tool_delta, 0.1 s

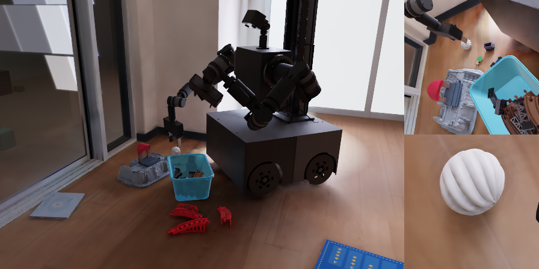R -177 852 2180, 6 98 17, 64 9 -76, 81. L 9 423 1644, -6 55 84, 78 55 -30, 86. Camera 950, 0 34 94, 100 0 0

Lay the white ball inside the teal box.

R494503512500500500499 L500503504499500500501
